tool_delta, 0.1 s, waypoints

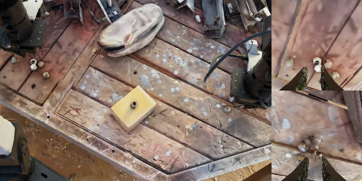R 287 667 272, 0 100 -3, 98 -1 -20, 22. L -203 657 379, -1 100 0, 100 1 -7, 21. Camera 696, 6 91 40, 100 -7 0

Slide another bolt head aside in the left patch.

R499497490500501499499 L498501501499498501499
